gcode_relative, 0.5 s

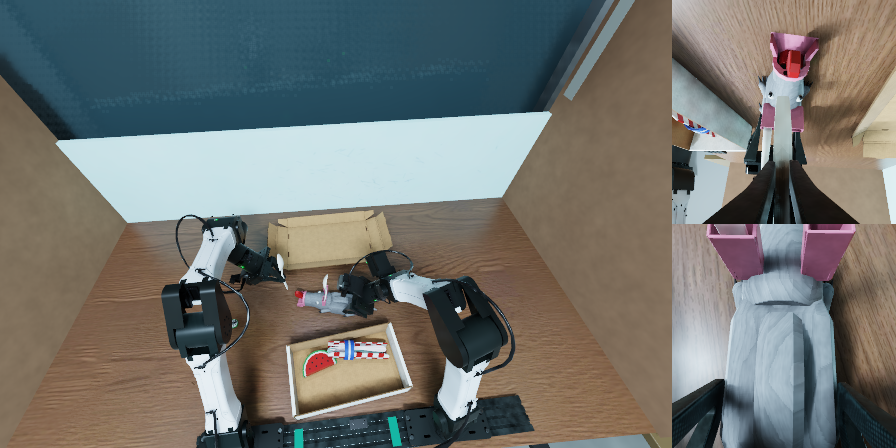R 336 -42 34, 15 64 -75, 97 -26 -3, 62. L 377 152 146, -13 -66 -74, 99 -13 -6, 9. Camera -45 9 872, 65 -4 -76, -8 -100 -2

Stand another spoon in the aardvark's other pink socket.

T1 G91 G1 X0.0 Y0.0 Z0.0 A0.0 B0.0 C0.0 S20.6
T2 G91 G1 X9.3 Y-46.6 Z2.7 A-4.6 B0.6 C0.8 S0.0
